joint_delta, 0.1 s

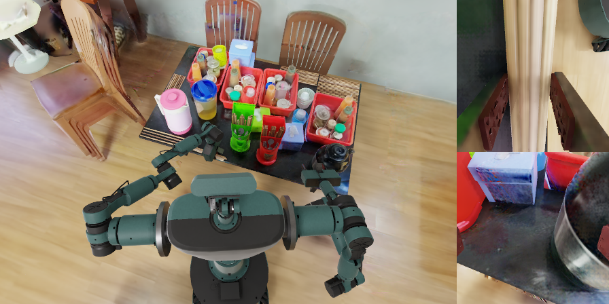R joints 70 -84 71 132 -19 -61 -158, 330 -424 168, 81 -1 -59, -1 -100 -1, 86. L joints -136 -120 142 -22 -27 71 66, 496 45 13, -3 -10 -99, -92 39 -1, 26. Camera -196 -4 1361, 47 -2 -88, -5 -100 -1

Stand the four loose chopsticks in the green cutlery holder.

L515518508434505538479495
